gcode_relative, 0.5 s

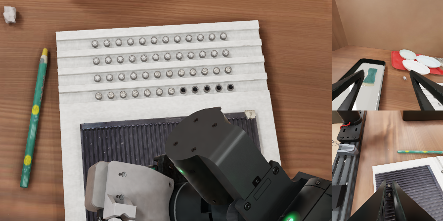R 121 9 45, 6 70 -71, 100 -7 1, 14. L 243 265 178, 100 5 -9, 6 -99 11, 95. Camera 4 8 730, 33 -7 -94, 1 -100 7

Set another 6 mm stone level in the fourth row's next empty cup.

T1 G91 G1 X0.1 Y0.1 Z-0.7 A0.0 B0.0 C0.0 S14.7
